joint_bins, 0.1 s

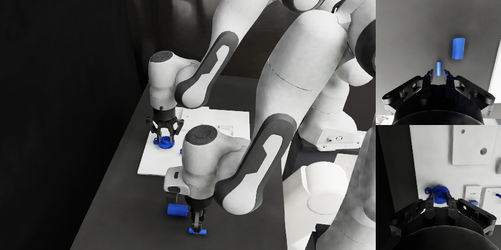R joints 22 28 -7 -121 7 149 54, 559 -104 48, 0 0 -100, -100 -3 0, 31. L joints -14 6 11 -156 -4 162 -45, 399 237 56, 0 0 -100, 2 -100 0, 31. Camera 345 798 880, 11 -76 -64, -99 -15 0

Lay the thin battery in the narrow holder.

128 129 128 128 129 129 127 0 129 132 127 129 125 131 130 92
